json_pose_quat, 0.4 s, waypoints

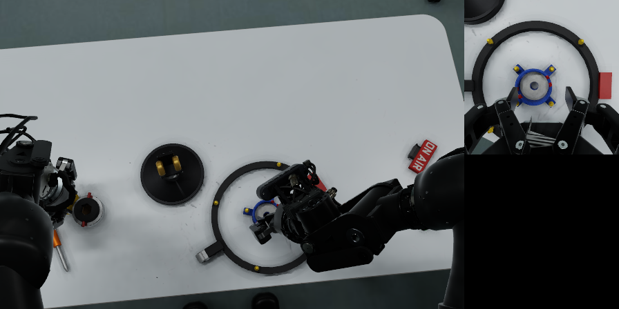R 326 -94 55, 30 15 -94, 42 -91 -1, 71. L 401 310 41, 4 3 -100, 94 -34 3, 37. Camera 159 14 1044, 28 -4 -96, -13 -99 0
{"right": {"position": [0.326, -0.094, 0.055], "rotation": [0.043, -0.962, -0.213, -0.164], "gripper": 0.071}, "left": {"position": [0.401, 0.310, 0.041], "rotation": [0.000, 0.818, 0.575, 0.025], "gripper": 0.037}}

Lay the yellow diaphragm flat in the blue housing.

{"right": {"position": [0.329, -0.145, 0.075], "rotation": [0.040, -0.963, -0.212, -0.164], "gripper": 0.072}, "left": {"position": [0.399, 0.308, 0.037], "rotation": [0.003, 0.817, 0.576, 0.023], "gripper": 0.000}}
